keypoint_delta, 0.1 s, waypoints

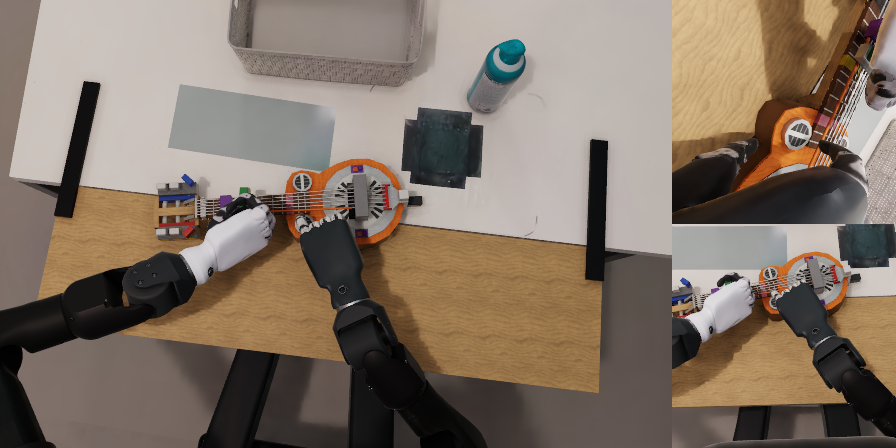R -38 967 182, -27 87 42, -45 -50 74, 55, tips -17 85 169, -16 160 178, -33 104 137, -39 104 115, -53 104 115. L -144 927 217, -17 76 63, 98 17 6, 30, tips 42 106 148, 41 163 146, 50 116 106, 63 116 91, 86 113 82. Camera 1038, 0 98 20, 100 0 0

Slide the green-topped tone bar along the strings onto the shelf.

R498503499504502499499496506t500501500i500499500 L500506500496496504505497505t500499500i500500500l500500500
